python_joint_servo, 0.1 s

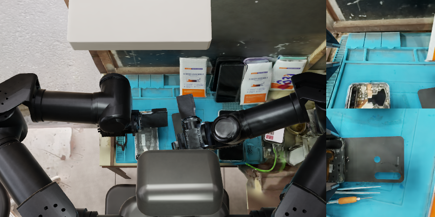R joints -78 -37 118 -130 -147 -1 -71, 224 -60 19, 0 0 -100, 17 -98 0, 68. L joints -70 40 -91 -130 90 89 54, 357 135 70, 54 0 -84, -84 0 -54, 23. Camera 57 22 1302, 22 0 -98, 0 -100 0
right.servo_j([-1.356, -0.645, 2.051, -2.265, -2.570, -0.015, -1.247])
right.gripper.move(0.068)
left.servo_j([-1.228, 0.702, -1.587, -2.265, 1.572, 1.559, 0.940])
left.gripper.move(0.023)

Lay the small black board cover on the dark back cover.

right.servo_j([-1.348, -0.644, 2.058, -2.267, -2.564, -0.020, -1.244])
right.gripper.move(0.058)
left.servo_j([-1.289, 0.677, -1.682, -2.237, 1.511, 1.491, 0.884])
left.gripper.move(0.024)
